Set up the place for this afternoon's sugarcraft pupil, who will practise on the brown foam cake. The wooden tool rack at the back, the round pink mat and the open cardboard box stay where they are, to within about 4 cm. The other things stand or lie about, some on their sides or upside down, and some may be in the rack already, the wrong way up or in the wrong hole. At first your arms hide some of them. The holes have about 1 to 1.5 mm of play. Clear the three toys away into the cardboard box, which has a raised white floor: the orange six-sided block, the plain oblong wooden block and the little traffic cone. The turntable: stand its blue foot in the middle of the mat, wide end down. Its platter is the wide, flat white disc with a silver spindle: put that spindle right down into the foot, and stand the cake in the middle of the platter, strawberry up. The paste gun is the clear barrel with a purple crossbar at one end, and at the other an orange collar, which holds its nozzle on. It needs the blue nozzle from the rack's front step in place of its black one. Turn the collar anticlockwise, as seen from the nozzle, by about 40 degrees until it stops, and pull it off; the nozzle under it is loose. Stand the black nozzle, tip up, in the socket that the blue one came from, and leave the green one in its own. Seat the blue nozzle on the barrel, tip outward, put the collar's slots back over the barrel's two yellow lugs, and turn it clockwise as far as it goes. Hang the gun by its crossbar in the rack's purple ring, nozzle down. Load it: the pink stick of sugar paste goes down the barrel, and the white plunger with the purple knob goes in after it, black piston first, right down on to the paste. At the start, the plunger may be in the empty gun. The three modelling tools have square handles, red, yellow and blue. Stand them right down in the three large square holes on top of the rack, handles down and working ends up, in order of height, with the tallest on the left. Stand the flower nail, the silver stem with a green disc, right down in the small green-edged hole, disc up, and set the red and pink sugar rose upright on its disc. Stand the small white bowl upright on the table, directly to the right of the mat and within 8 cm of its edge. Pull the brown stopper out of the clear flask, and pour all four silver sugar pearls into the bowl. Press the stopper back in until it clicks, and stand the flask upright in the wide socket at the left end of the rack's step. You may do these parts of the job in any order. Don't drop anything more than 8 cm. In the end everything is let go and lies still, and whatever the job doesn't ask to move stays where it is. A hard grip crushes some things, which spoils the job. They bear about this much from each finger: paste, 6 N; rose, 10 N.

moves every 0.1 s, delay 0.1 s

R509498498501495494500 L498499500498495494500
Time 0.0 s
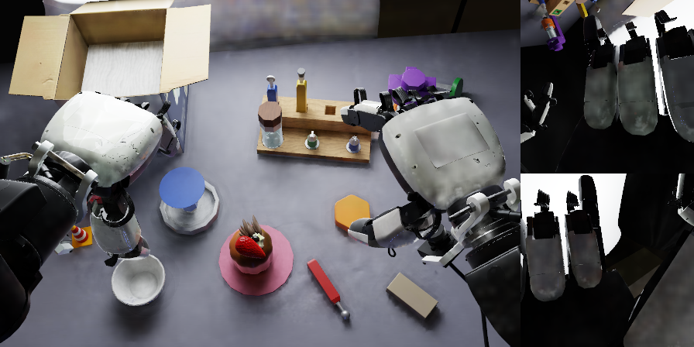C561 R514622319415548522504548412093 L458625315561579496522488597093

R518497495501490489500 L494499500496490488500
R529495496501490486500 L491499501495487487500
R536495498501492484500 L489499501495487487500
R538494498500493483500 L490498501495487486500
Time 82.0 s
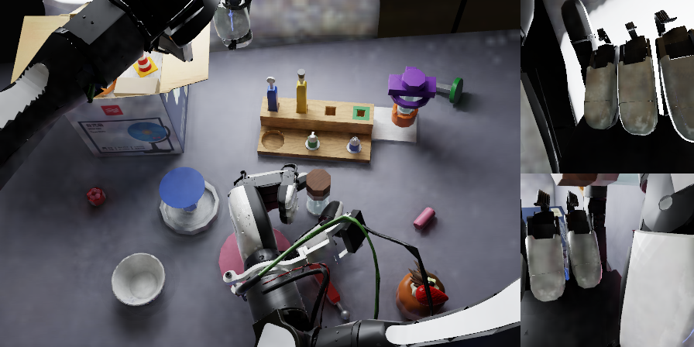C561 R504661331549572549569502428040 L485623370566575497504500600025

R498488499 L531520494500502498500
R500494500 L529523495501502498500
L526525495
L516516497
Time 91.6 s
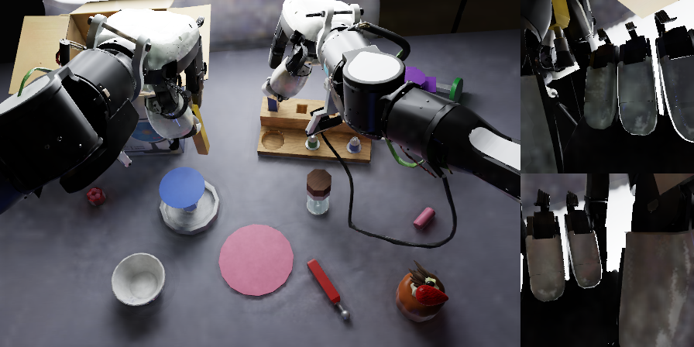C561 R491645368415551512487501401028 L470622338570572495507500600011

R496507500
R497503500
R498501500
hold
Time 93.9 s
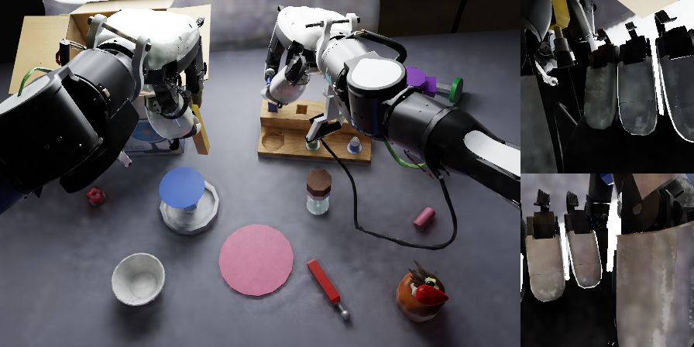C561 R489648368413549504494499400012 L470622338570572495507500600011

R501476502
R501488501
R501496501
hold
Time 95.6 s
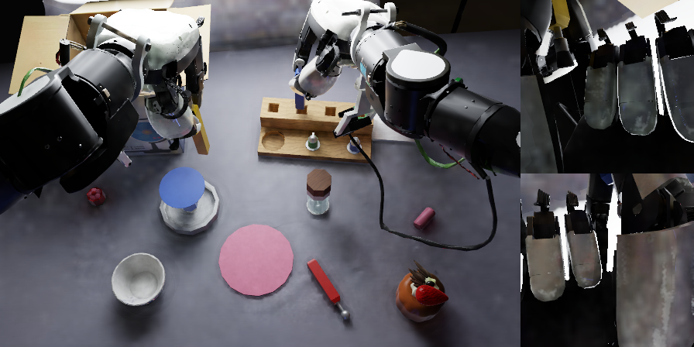C561 R499644366413549509489499401012 L470622338570572495507500600011

hold
hold
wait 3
R500503499501499499500
R500505498502498499500
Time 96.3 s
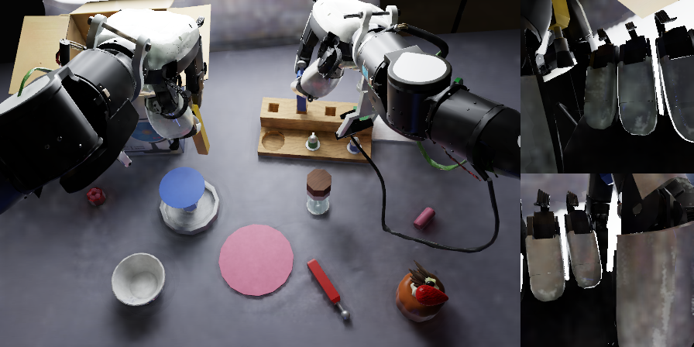C561 R500644366414549509489500401011 L470622338570572495507500600011

R500505498
R500505499
R500503501
R499505501
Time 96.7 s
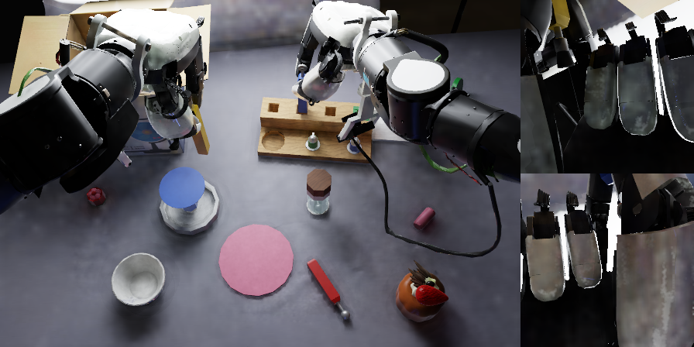C561 R500646366414550509490501400011 L470622338570572495507500600011

R499506501
R498508500
R499508500
R499505500
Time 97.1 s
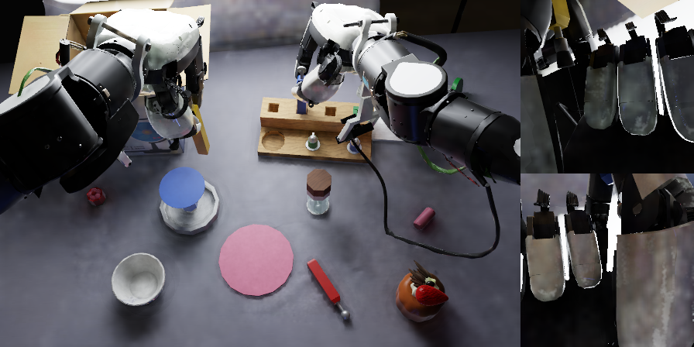C561 R500647366413549509491501400011 L470622338570572495507500600011

R499502500
hold
hold
R499506500
R500510500
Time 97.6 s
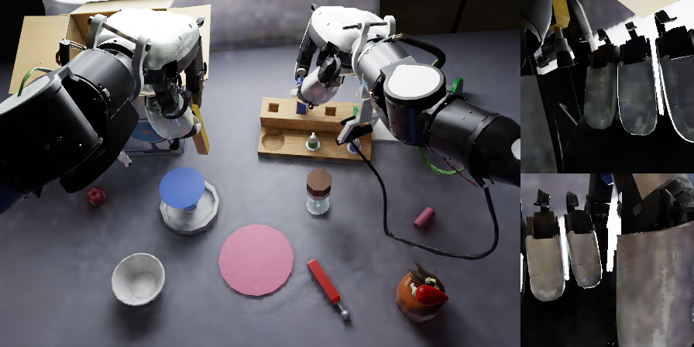C561 R500648367413549508491501400011 L470622338570572495507500600011

R500514500
R500514500
R500512500
R500509500
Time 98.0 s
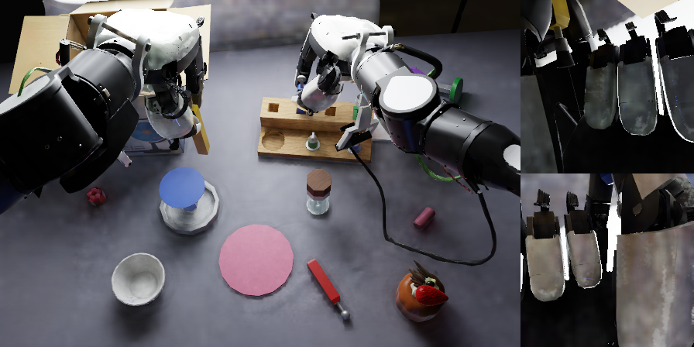C561 R500653367413549508491501400011 L470622338570572495507500600011

R500505500500501500520
R500502500500501500520
R500501500500500500513
R499501500500500500510
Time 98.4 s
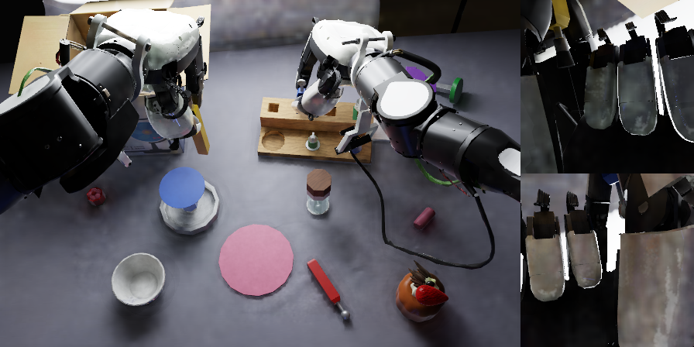C561 R500654367414549509490501400018 L470622338570572495507500600011

R499501500500500500507
R499500499500500500506
R499500499500500500505
hold
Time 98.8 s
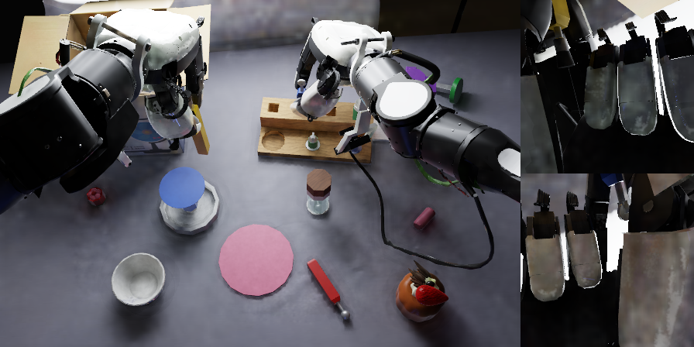C561 R500654367414549509490501400022 L470622338570572495507500600011

R500490500
R500479500
R495466500501496500500
R492458501502493500500
R493467502501494501500
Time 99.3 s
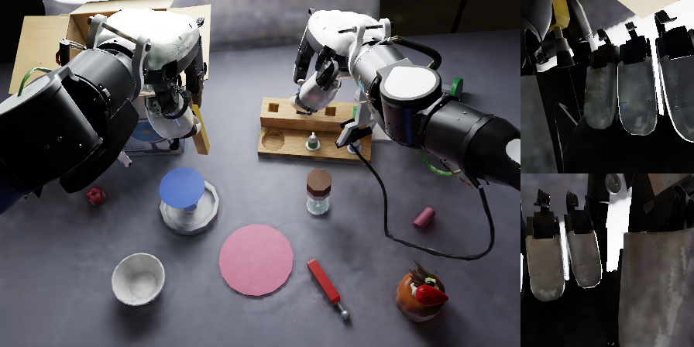C561 R499648366415552506493501400022 L470622338570572495507500600011

R505472497501492500500 L512504507
R518474493501489499500 L525507515
R525473493501489499500 L531509517500502501500
R532475496502492500500 L531508516
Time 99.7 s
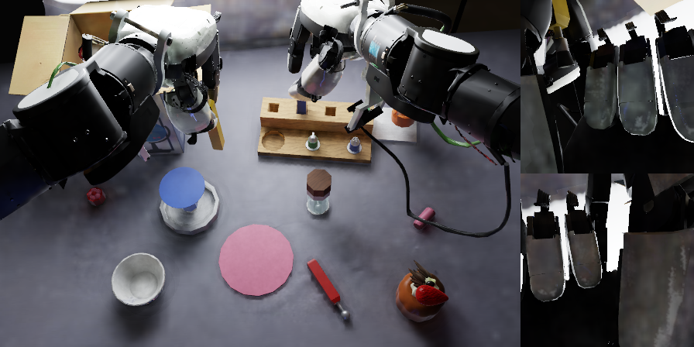C561 R500638363416553493509500400022 L476623341570571495507500600011

R537478497502493500500 L530507516500501500500
R540481495501493500500 L531506516500501500500
R529486498500497500500 L519504510
R531486497500497500500 L519504511
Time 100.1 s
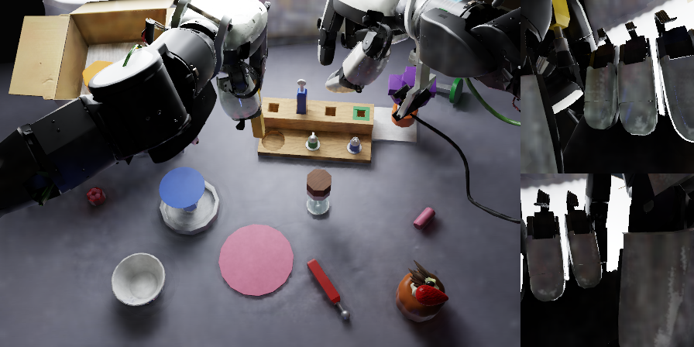C561 R511632360418554484520501402022 L488625345570571493510500599011

R535487493501494499500 L523506514499500501500
R540486492500494499500 L527507517
R530490497 L522504510
R529488497500496499500 L520506511500502500500
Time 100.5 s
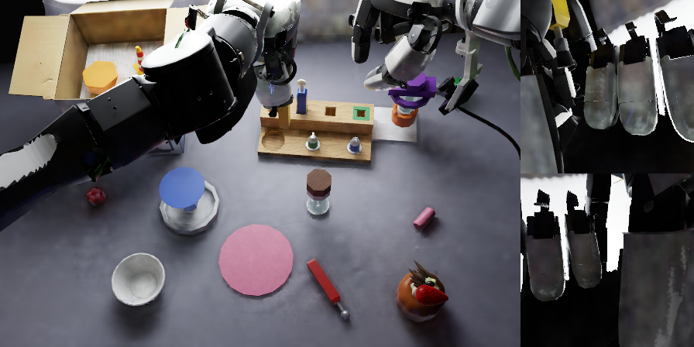C561 R522627356420555477528501404022 L497627350569572492510501599011

R530485493500492499500 L521509516
R534482490499491499500 L524512520
R527488496500496499500 L517508513
R514493500 L514510513500501500500
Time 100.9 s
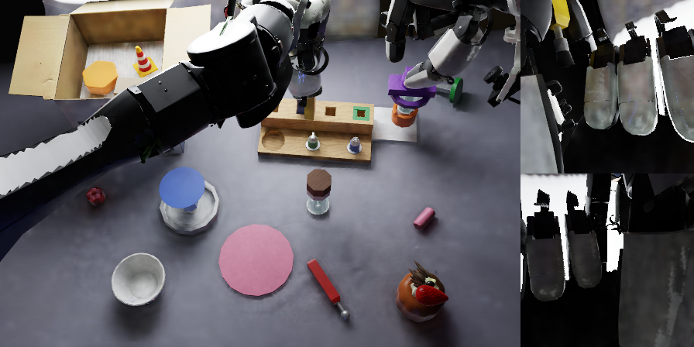C561 R531623353424557468538500408022 L505630355569572491512501599011

R504498500 L510513517
L507514519499500500500
L505512515
L506509512
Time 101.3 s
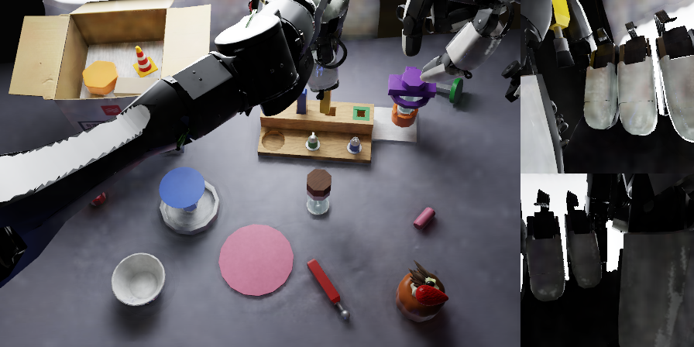C561 R534622353424557469537500407022 L509635360569572490513502599011

L505506508
L502506505
L500507504
L498509504
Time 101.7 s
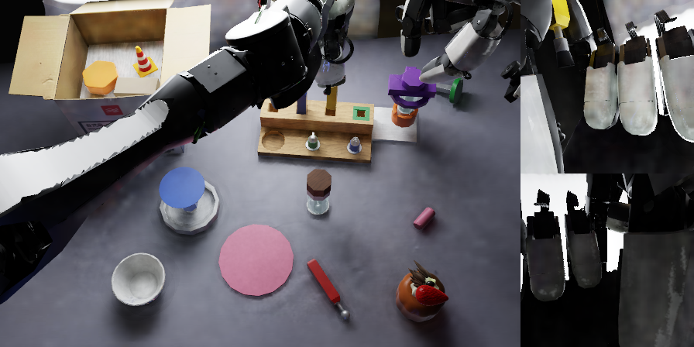C561 R534622353424557469538500407023 L511637363569571490513502599011

L499509503
L499508504
L499507503
L499504502
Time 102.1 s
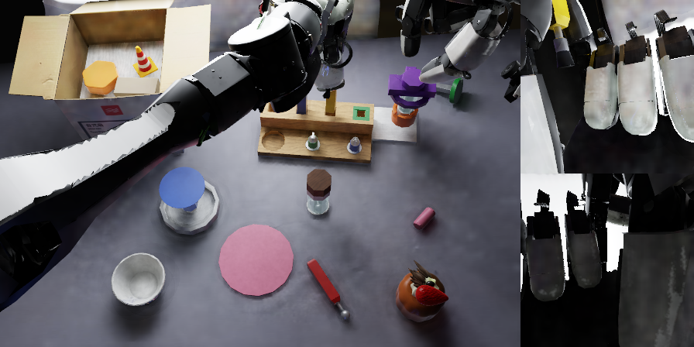C561 R534622353424557469538500407023 L511640364569571489513502599011

L499502501
hold
hold
L500504500501499500500
L501506500502498500500
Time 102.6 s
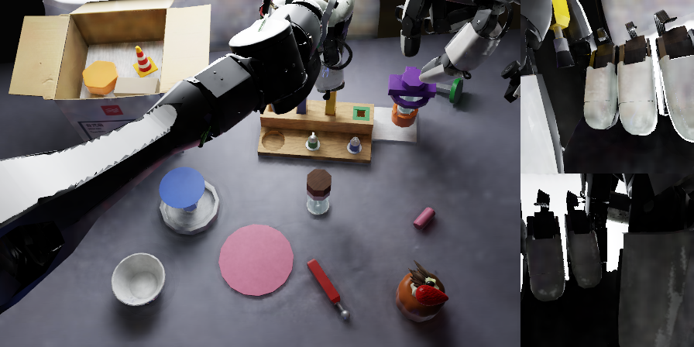C561 R534622353424557469538500407023 L511640364570571490513502599011

L500506499
L500505499
L500503502
L500504502
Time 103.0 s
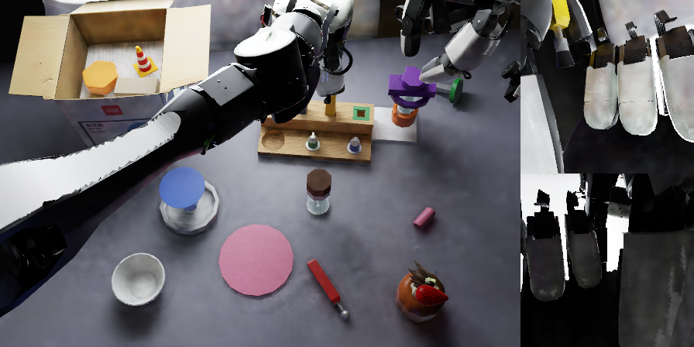C561 R534622353424557469538500407023 L511642364570571492511500599011

L500506502
L499507501
L500507500
L500507500
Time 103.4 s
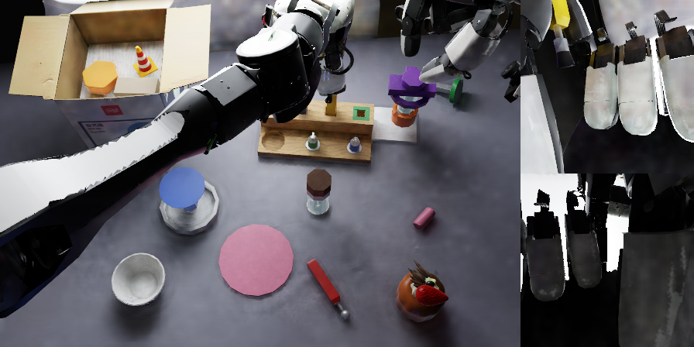C561 R534622353424557469538500407023 L512643365570571492511500599011

L499506499
L498506499
L498506499
L498506499
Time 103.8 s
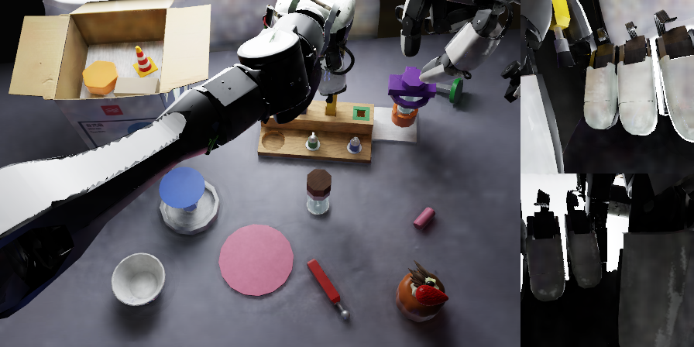C561 R534622353424557469538500407023 L512644365570571492511500599011

L499503499
hold
hold
L499506500
L500511500
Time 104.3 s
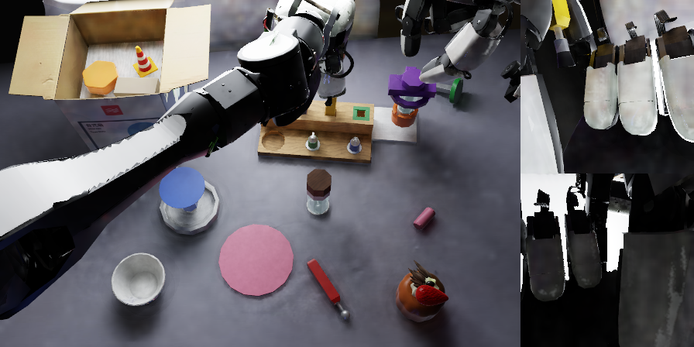C561 R534622353424557469538500407023 L512645365570571492512500599011

L500514500
L500514500
L500510500
L500508500
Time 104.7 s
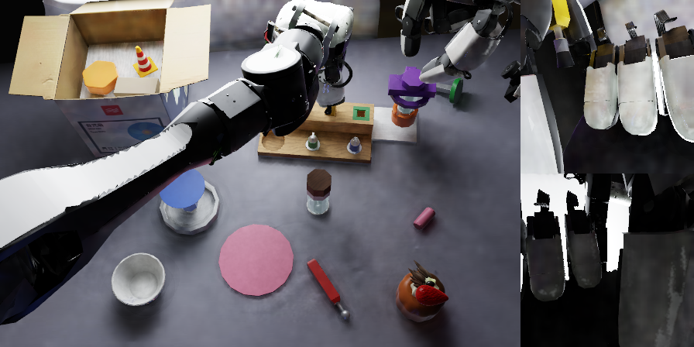C561 R534622353424557469538500407023 L512649365570571492511500599011

L500505500500500500521
L500504500500500500521
L500502499500500500514
L501499500500500500509
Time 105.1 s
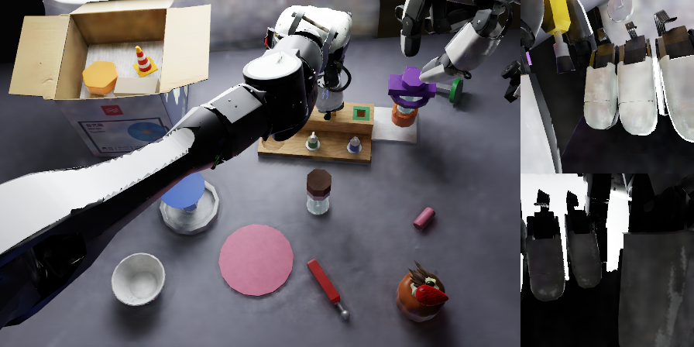C561 R534622353424557469538500407023 L511652365570571492511501599019

L501498501501500500507
L501498501501500500505
L501499500500500500505
hold
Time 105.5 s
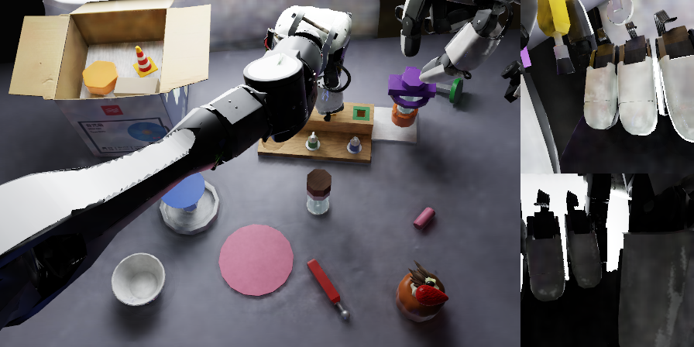C561 R534622353424557469538500407023 L511652365570571493511500599022

R492493504501505495500 L498489501
R483487508502511491500 L495479501
R473483509504510493500 L490468500
R467485506504506494500 L484465499500501499500
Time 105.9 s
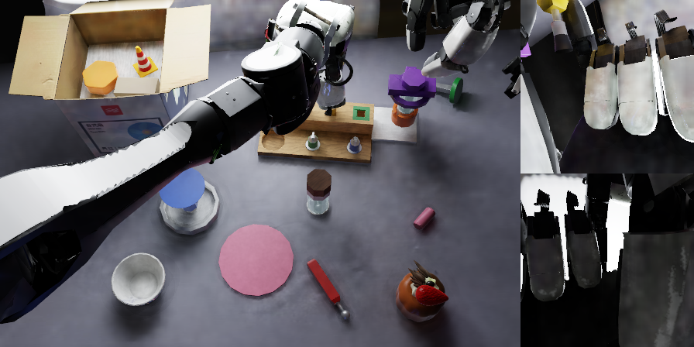C561 R534620356426564478525496403023 L511647365569572492512500599023

R472492503502504494500 L483472499
R476498502501504494500 L481474498500500498500
R479504503501505494500 L478473495500501498500
R479507504501506493500 L476470494499502498500
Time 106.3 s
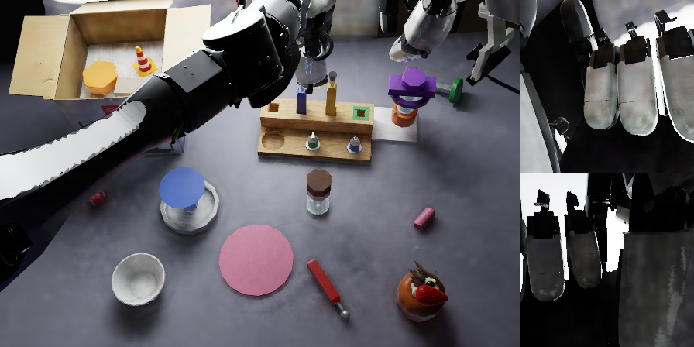C561 R526618359430571488515498401023 L505635364570571490514500599023

R483505501500503496500 L482480497
R482510500500502495500 L480483497500500497500
R484515504501506494500 L475483494500502498500
R482520504500507492500 L471477493499503498500
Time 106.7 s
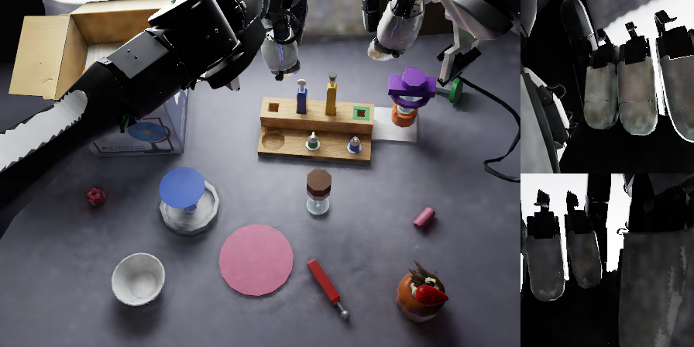C561 R522620361434575495506499400023 L497627363571570488516500599023

R484515500499503495500 L478482497
R483519500500503495500 L476488496500500497500
R486525505501506494500 L472491493500503498500
R485533504500507492500 L467488491499503497500
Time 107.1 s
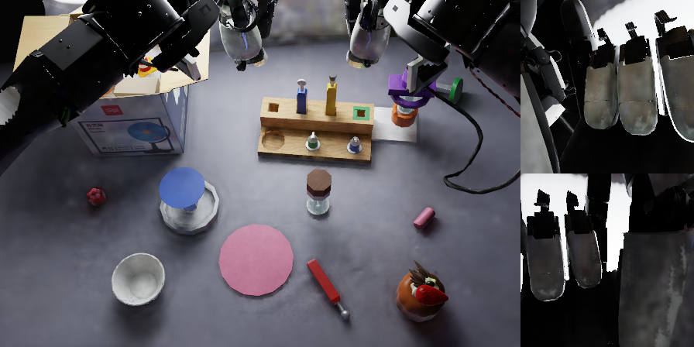C561 R517626363440580501498500400023 L488621361571569485520500598023

R485523500499503495500 L474490496
R485524500499502496500 L472497496499500498500
R488528503500505496500 L469502493499503499500
R491533503500506494500 L467501492499502497500
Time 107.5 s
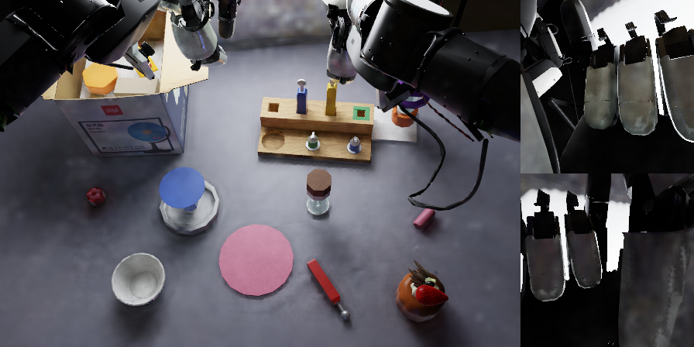C561 R513635365445584506491501400023 L477618359571568482524500597023

R490526499499503495500 L473501496499500497500
R492513499 L477504497
R495503500 L481506496499501498500
L483506496
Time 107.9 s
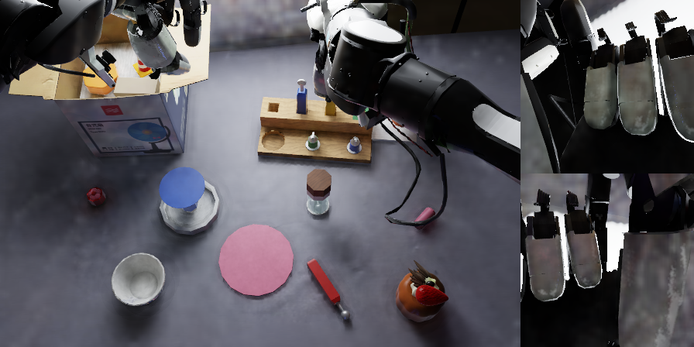C561 R510643365450586506487500401023 L467619358572567480526501597023

L485505497499500498500
L486504498
L489503498
L490503499500500499500
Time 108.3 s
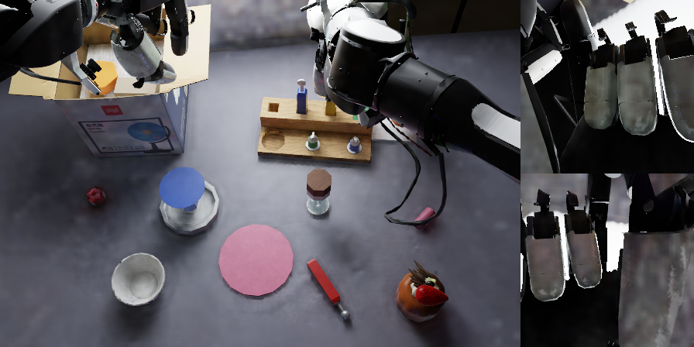C561 R511643365450586507487500401023 L463620356572566478528501596023

L491503499
L491503499
L490503499
L493503499
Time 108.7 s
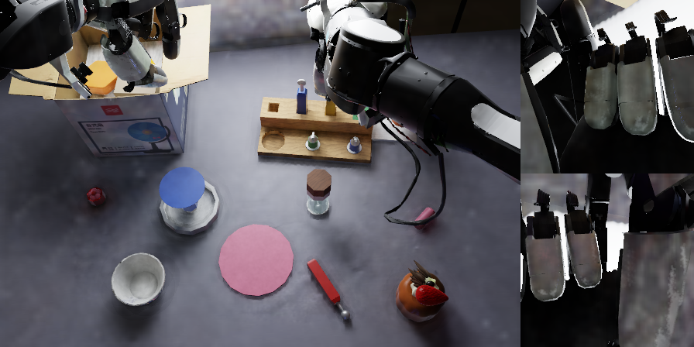C561 R511643365450586507487500401023 L460621356572565478529501596023

L495502500
L498501500
hold
hold
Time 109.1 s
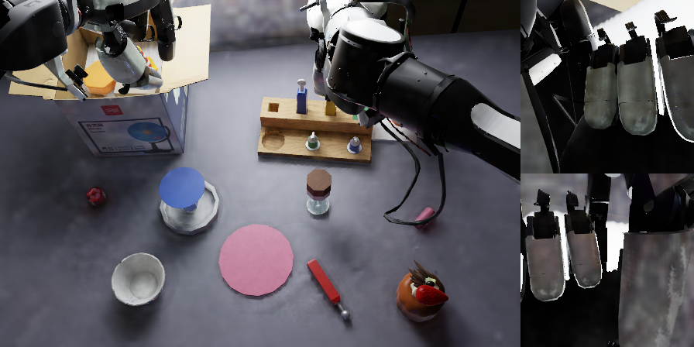C561 R510643365450586507487500401023 L459622356573565478528501596023

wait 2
R500507500500502500500
R501514500500503500500
R500520498499503500500
R500522496498503500500
R500516497
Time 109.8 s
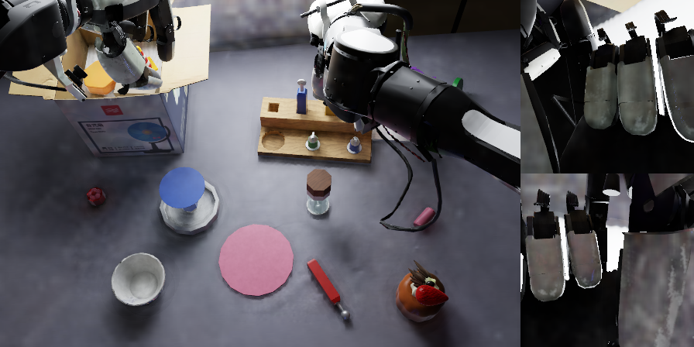C561 R510647365449586509482500402023 L459622356573565478528501596023

R500509499
R500504500500500500481
R500502500500500500481
R500502499500500499489
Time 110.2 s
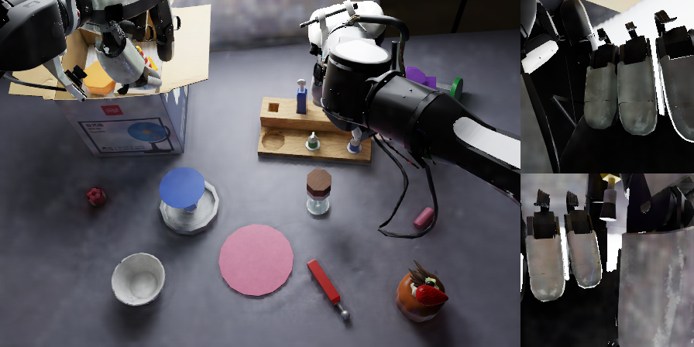C561 R510650365450586509481500402016 L458622356573565478528501596023

R500502499
R500502499
hold
R500495499
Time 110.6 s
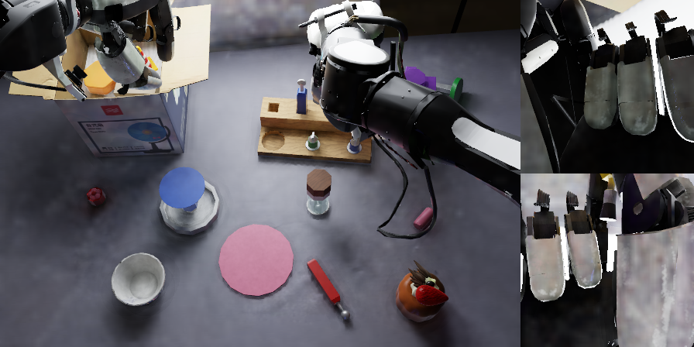C561 R510650365450586510481500402012 L458622356573565478528501596023

R501489499
R501478500
R500470501
R500466501
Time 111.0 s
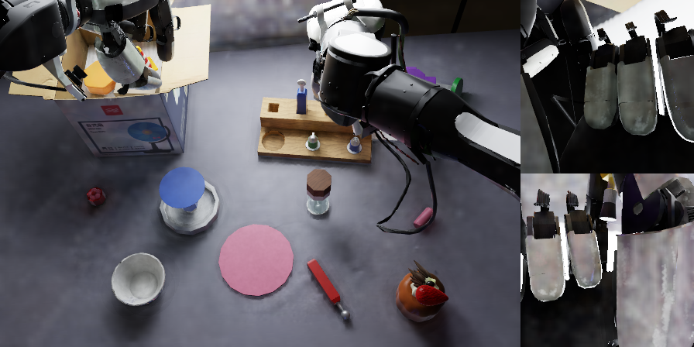C561 R510646365451587509482499402012 L458622356573565478528501596023

R500466501
R501478502
R502489502
R502497501
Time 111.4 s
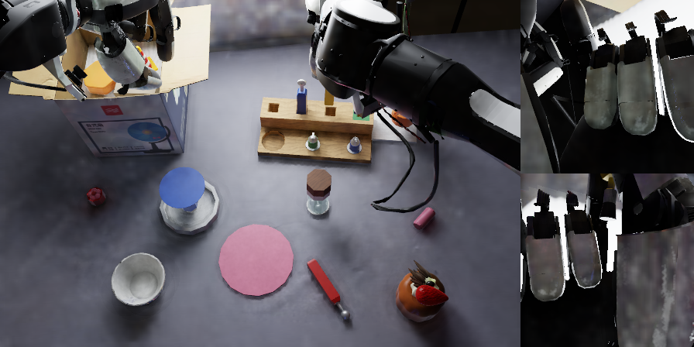C561 R510637365450586509482500402012 L458622356573565478528501596023

R502499500
R502499500
R502499500
hold
hold
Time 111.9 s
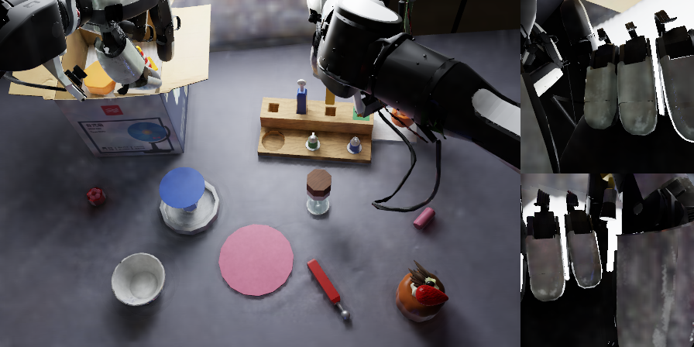C561 R510636365450586510481500402012 L458622356573565478528501596023

hold
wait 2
R495500515
R490500529
R487499533
